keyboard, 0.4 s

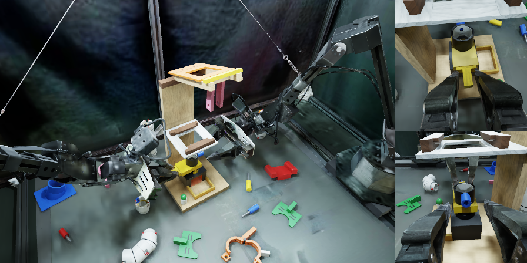R 27 533 508, -84 3 -54, -54 1 84, 44. L -62 548 450, 75 49 44, 50 0 -86, 20. Camera 633, 1 67 74, 100 -1 0

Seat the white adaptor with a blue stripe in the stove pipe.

L> a6 r3 s4 z40
